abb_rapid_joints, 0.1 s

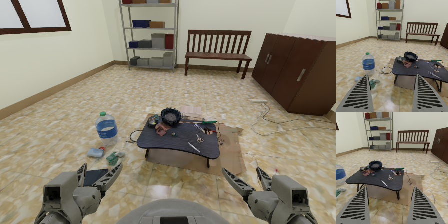R joints -128 2 8 -163 6 -17 6, 332 -248 280, 93 3 -37, 2 -100 -1, 119. L joints 127 -4 -8 -164 -6 16 -6, 341 254 294, 94 -1 -34, 0 -100 3, 119. Base. Camera 37 26 727, 84 -1 -55, -1 -100 1
T_ROB_R: MoveAbsJ [-128.4,2.4,7.5,-163.5,5.6,-16.7,6.0], vmax, fine, tool0;
T_ROB_R: g_MoveTo 118.7;
T_ROB_L: MoveAbsJ [127.5,-4.1,-7.6,-164.0,-6.3,16.2,-6.3], vmax, fine, tool0;
T_ROB_L: g_MoveTo 119.0;
Set_base [0.0,0.0,0.0];

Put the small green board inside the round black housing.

Set_base [10.2,-0.5,0.4];
